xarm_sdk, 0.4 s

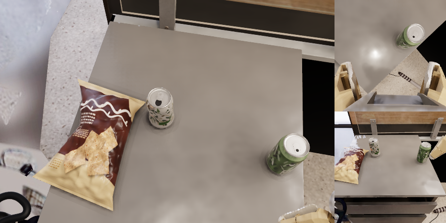R 486 -253 183, 41 20 -89, 70 -70 16, 136. Camera 319 -8 752, 46 5 -89, 13 -99 1
arm.set_servo_cartesian([486.1, -252.7, 182.8, 169.8, -25.2, 49.2])
arm.set_gripper_position(717)

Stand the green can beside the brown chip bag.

arm.set_servo_cartesian([524.9, -262.4, 182.1, 174.0, -30.9, 31.6])
arm.set_gripper_position(632)
